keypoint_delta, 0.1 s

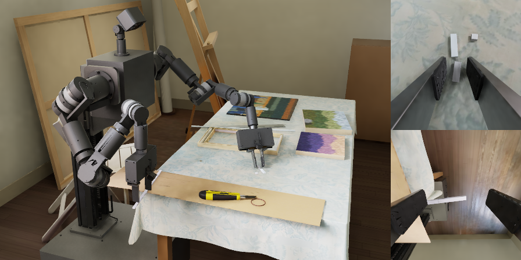R -192 758 1414, -2 100 1, -36 0 -93, 86. L 281 806 1763, 12 82 -56, -98 1 -19, 27. Camera 823, 0 34 94, 100 0 0

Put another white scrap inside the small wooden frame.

R500500500 L500500500505500501495500499
